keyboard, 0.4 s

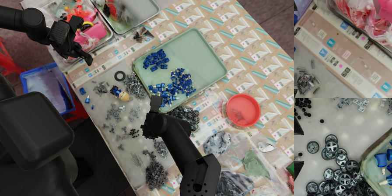R 31 1038 111, 2 100 3, 98 -1 -18, 42. L -319 962 427, 1 100 -2, 95 -2 -30, 108. Camera 1117, 0 97 25, 100 0 0

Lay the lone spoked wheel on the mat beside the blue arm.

R> a5 f13 w3 k1 q1 j1 x1 L> a3 r1 w17
